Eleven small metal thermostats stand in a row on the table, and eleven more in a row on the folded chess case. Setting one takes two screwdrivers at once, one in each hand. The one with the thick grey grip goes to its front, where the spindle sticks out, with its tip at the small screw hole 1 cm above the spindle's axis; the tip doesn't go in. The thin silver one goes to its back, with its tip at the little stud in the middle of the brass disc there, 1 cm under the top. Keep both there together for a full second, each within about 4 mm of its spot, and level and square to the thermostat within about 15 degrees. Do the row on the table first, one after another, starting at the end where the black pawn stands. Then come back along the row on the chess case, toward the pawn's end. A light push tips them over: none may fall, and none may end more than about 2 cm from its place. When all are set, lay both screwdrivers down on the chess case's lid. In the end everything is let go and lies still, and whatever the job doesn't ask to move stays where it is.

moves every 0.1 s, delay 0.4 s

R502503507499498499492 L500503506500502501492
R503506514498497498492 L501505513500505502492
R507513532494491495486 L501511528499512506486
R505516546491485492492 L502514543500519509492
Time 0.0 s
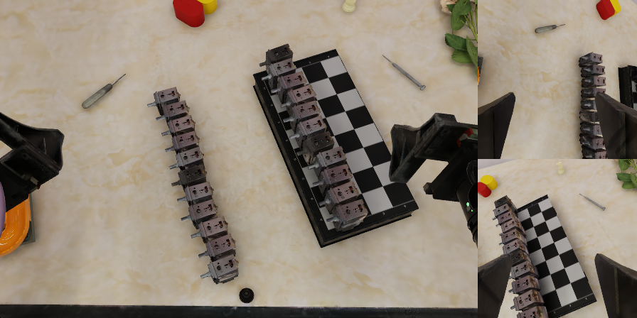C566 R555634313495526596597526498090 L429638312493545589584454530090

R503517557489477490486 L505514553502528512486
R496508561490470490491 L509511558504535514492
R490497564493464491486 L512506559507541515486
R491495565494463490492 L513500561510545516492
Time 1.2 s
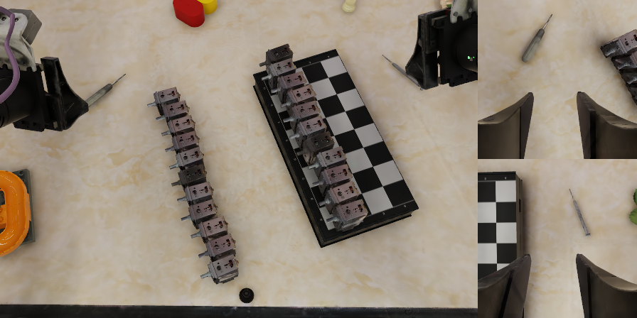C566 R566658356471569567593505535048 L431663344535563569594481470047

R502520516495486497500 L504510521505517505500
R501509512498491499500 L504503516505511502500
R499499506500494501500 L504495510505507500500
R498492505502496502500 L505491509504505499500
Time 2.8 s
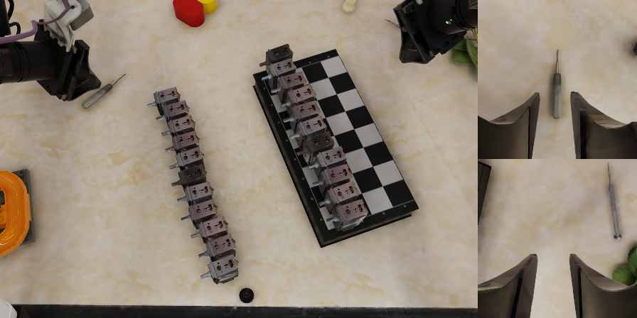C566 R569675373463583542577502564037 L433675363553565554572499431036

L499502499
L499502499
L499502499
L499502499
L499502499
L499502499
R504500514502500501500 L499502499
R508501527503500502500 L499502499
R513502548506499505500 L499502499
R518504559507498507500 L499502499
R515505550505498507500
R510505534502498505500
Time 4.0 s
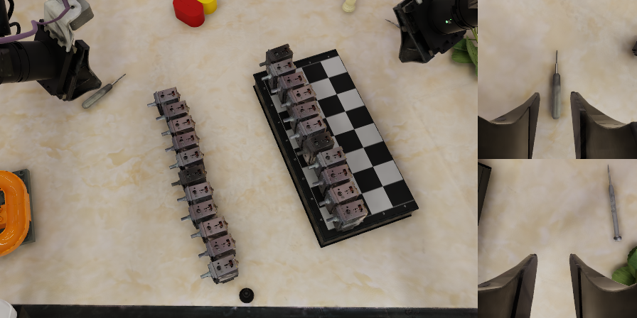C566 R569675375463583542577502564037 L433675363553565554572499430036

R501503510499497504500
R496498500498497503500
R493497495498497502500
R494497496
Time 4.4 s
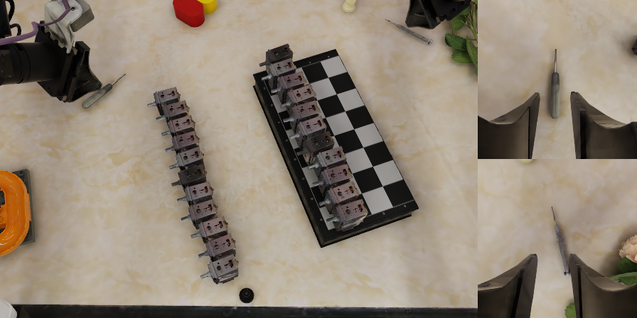C566 R576677394460577550578500563037 L433675362553565554572499430036

R495499497
R496501497
R496501498
R497500499
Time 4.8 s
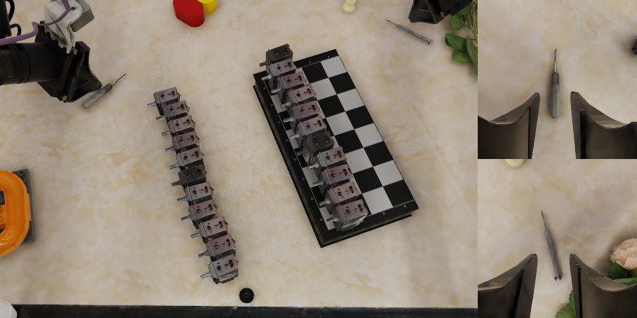C566 R577677396458576549577502563037 L433675362553565554572499430036

R497500500
R498500500
hold
hold
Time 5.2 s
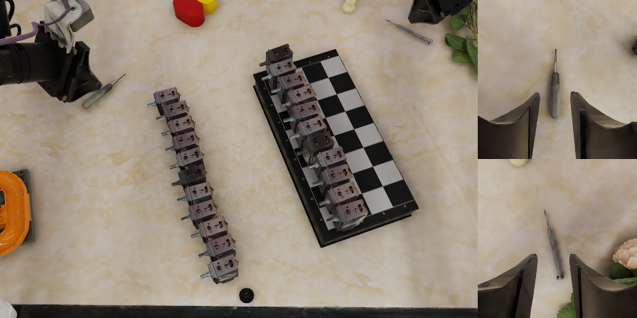C566 R576677396457576548577503564037 L433675362553565554572499430036

hold
hold
hold
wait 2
R500505501 L500506499
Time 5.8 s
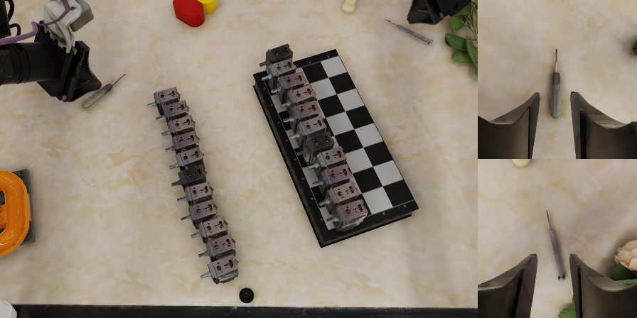C566 R576677396457576548576503565037 L432675362553565554572499431036

R499510501 L500512499
R498517501 L500520499
R498524501 L499525500
R498530499 L499526501
R499530500 L499525503
R500527501 L499520504
R500524501 L500516506
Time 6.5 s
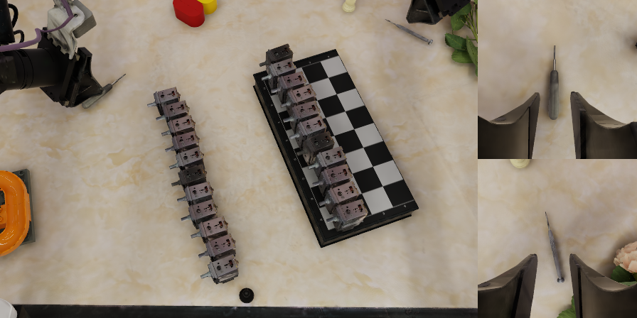C566 R575678396457576548576503565037 L433679361553566553572498431036

R500519501501500500492 L500509506503501500492
R500515500501500500492 L500510502501501500492
R500511500501500500493 L501510498499501500494
R500509499 L501510496
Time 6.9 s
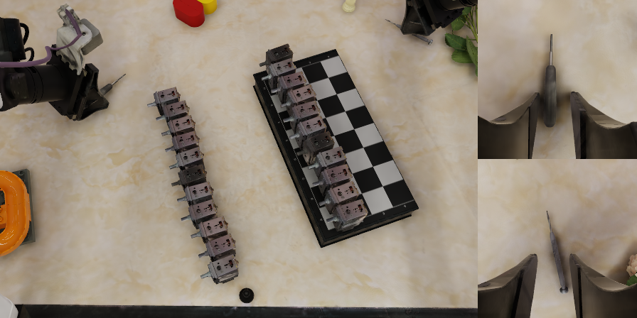C566 R575685396456577547576503565037 L432688361553566553572497431036

R500508499 L501510495497500501500
R500507498 L500510494497500501500
R500507498 L500510494496500501500
R500507497 L500510494496500501500
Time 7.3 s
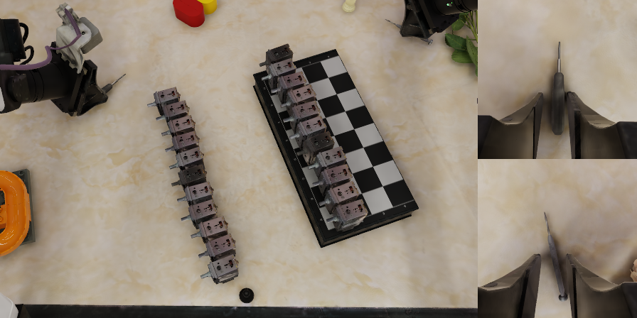C566 R575688396456576548576502565029 L432688363554564555572500430029

R500503499 L500509494496500501500
L500509494496500501500
R501501498 L500509494496500501500
R501501498 L500509494496500501500
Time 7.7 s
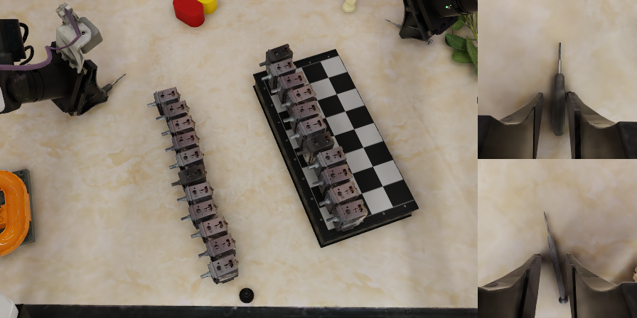C566 R575689396456576548576502565029 L432688363554563556572501430029

R501501498 L500509494496500501500
R501501498 L500509494496500501500
R501501498 L500509494496500501500
R501501498 L500509494496500501500
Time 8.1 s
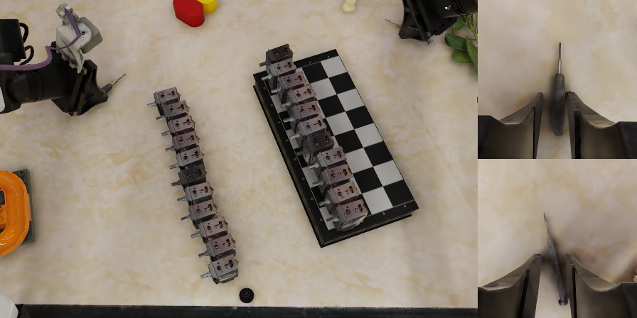C566 R575689396456576549576502565029 L432688363554563556572501430029

R501501498 L500509494496500501500
R501501498 L500509494496500501500
R501501498 L500509494496500501500
R501501498 L500509494496500501500
R501501498 L500509494496500501500
R500501498 L500509494496500501500
R501501498 L500509494496500501500
R501501498 L500509494496500501500
R500501498 L500509494496500501500
R500501498 L500509494496500501500
R501501498 L500509494496500501500
R500501498 L500509494496500501500
R500501498499501500484 L500509494496500501483
R500502498499501500484 L500508494496500501483
R500502498499501500476 L500507494497500501476
R499502497498501500486 L498506495497499502487
R499502497498501500493 L498506495496499502490
R499502497 L498505495497499502490
R499502497 L498505495497499502490
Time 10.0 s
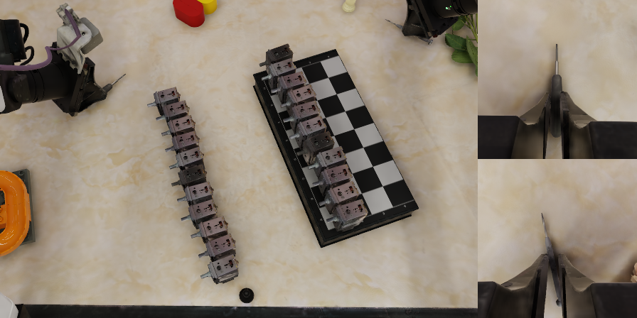C566 R575689397456575549576501565011 L433688363555563555571500429012

R499502497 L498506495496499502490
R499501497 L498505495497499502490
R499501498 L498505495497499502490
R499501498 L498505495496499502490
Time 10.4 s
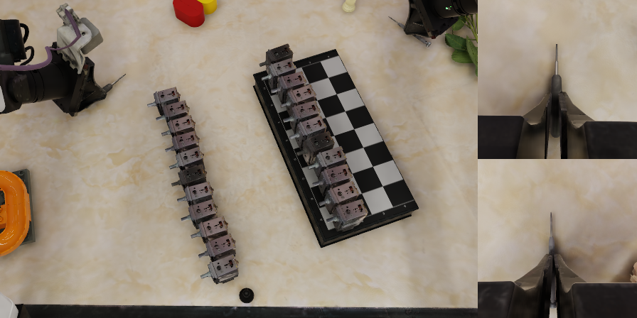C566 R575689397456575550576501565005 L433688363555563555571500429010

R499501498 L498505495496499502490
R499501498 L498505495497499502490
L498505495497499502490
L498506495496499502490
L498506495496499502490
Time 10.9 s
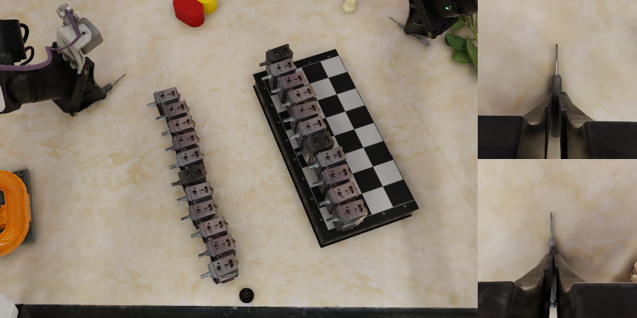C566 R575689397457575550576501565005 L433688363555563555571500429010

L498505495497499502490
L498505495497499502490
L498506495496499502491
R502491497 L498498495497499502490
R504482494 L498492495497499502490
R503459486 L501479487497499502490
R502437481 L505466480497499502490
R497415479506495499496 L509456469497501501490
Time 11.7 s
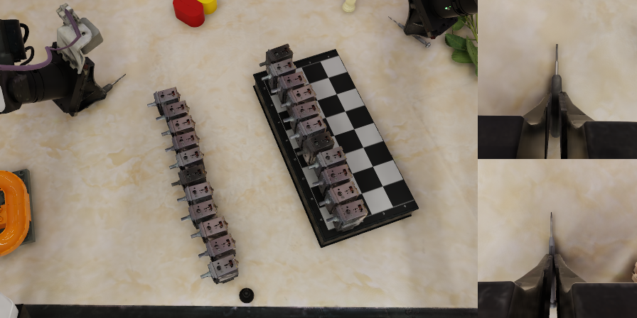C566 R575689396457576549576501565005 L433688363555563555571500429010

R493395485512491499496 L515448464499503499490
R486386487517486499496 L522441464502507497490
R481388484518481499496 L526440463504509496490
R473402477519477500496 L529448458503511494490
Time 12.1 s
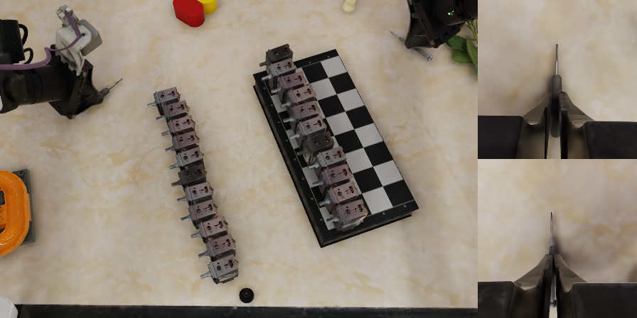C566 R574687386456581539576511564005 L432687359552567553572498431011

R467414469519475501496 L530456452502513493490
R462436459519473501496 L533465447501514492490
R458453453518472502496 L536470445501516491490
R455466452519470502496 L538473445502516490490
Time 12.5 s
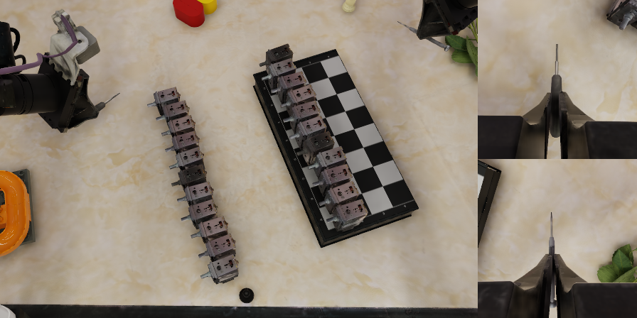C566 R570665376454582534571510570005 L434678347552571548571496430011

R453471456520469503496 L538474446502517490490
R452472458521469503496 L537475446502516489490
R450471460522469504496 L537476446502516489490
R449471460522469505496 L536477446501515489490
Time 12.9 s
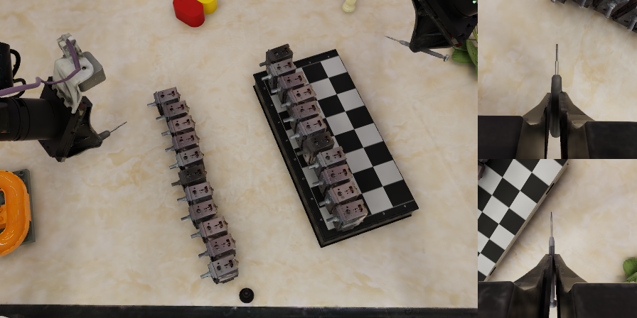C566 R559652357448582524553509584005 L440674330557572539564491424011

R448472459521470506496 L537478446501515489490
R447474459520471507496 L536478448501514489490
R446476458518472508496 L534480449501513489490
R445477458517474508496 L532480452500510489490
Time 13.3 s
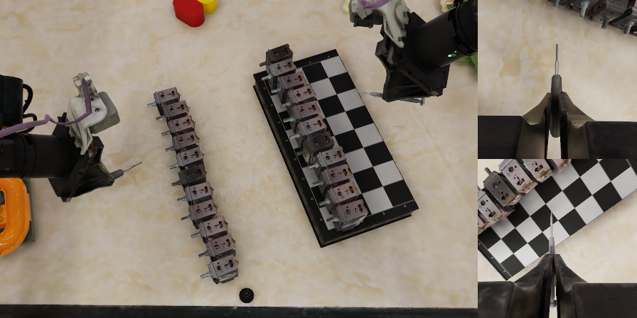C566 R545651335444582510527507596005 L447673313563572529554486417011

R444478458516476508496 L531481455499508489490
R444480458516479508496 L529482458499506489490
R443482460516483508496 L527483461499505490490
R449503471514489509496 L524484465499502491490
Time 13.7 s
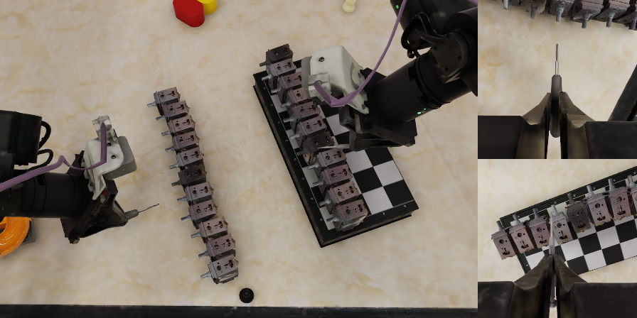C566 R531649315443582497499503600005 L454672297567571519543484411011

R454522482513494510496 L523485467499500492490
R463536500512499511496 L520486473499499493490
R465536513512502513496 L518486477500498494490
R464518524514503516496 L514486487500497494490
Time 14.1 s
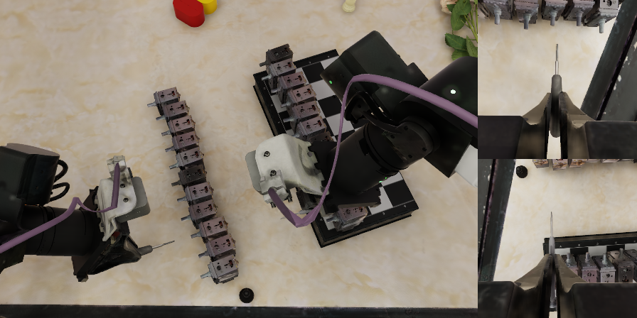C566 R517650293446583484472500596005 L460671284571569513535481408011

R463505528514503517496 L513486492501497494490
R464491529513502517496 L510487499501496494490
R466485527512501516496 L510486501502498493490
R470483525510500514496 L510484503503499492490
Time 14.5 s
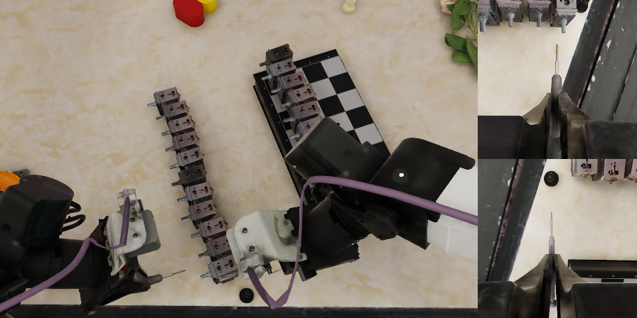C566 R515667282451585480467503594005 L464670274573568511532481407011

R473483523509500513496 L510484503503500492490
R474484521509500512496 L511483503504500492490
R475484521508500512496 L511483503504501492490
R476484520508500511496 L510485503504501492490
